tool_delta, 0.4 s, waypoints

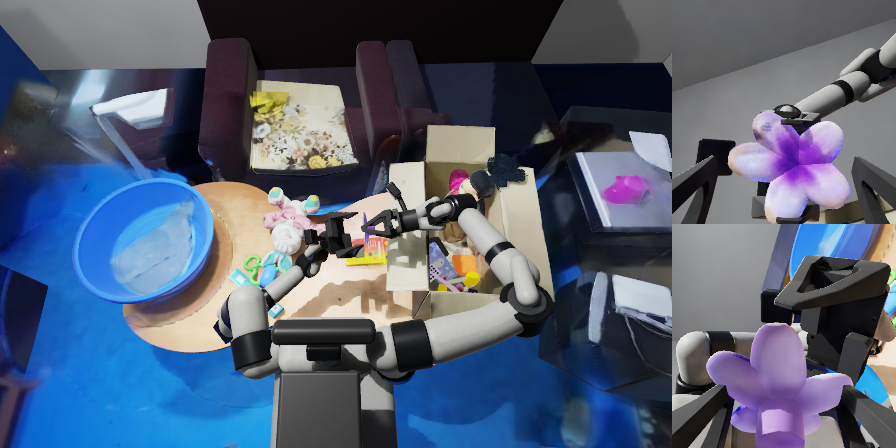R 72 890 442, -97 23 -10, 18 92 35, 62. L 45 898 445, 64 -76 -12, 15 27 -95, 87. Camera 1271, -1 89 46, 100 1 0

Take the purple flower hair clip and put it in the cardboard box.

R488518407464504499459 L501500420485465500502
